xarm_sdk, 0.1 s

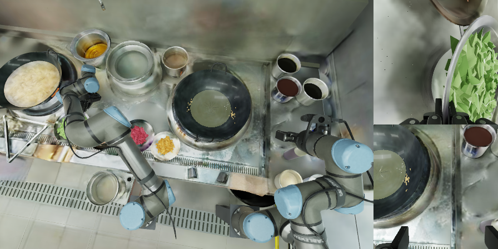R 370 -344 483, 48 0 -88, -1 -100 0, 88. L 545 762 69, -66 30 -69, -64 28 72, 9. Camera 109 45 1207, 34 3 -94, 8 -100 0
right.set_servo_cartesian([369.9, -343.9, 482.8, -179.8, -28.9, -0.9])
right.set_gripper_position(849)
left.set_servo_cartesian([544.7, 762.0, 69.4, 134.0, 0.3, -114.0])
left.set_gripper_position(83)

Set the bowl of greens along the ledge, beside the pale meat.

right.set_gripper_position(850)
left.set_servo_cartesian([542.4, 760.7, 67.5, 133.9, -0.1, -114.0])
left.set_gripper_position(0)
